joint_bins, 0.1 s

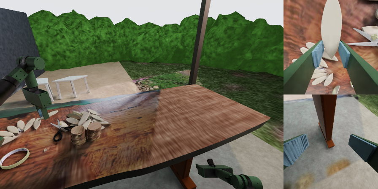R joints 108 -79 -87 -82 16 53 -6, 684 -388 -306, 74 2 -67, 2 -100 -1, 86. L joints -161 -69 121 -56 -41 117 16, 733 519 39, 1 0 -100, -48 -88 0, 33. Torso joints 505. Base. Camera 132 -1 456, 90 0 -44, 0 -100 0

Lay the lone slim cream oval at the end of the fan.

128 128 128 128 128 128 128 255 128 128 128 128 128 128 128 35 128 128 128 128
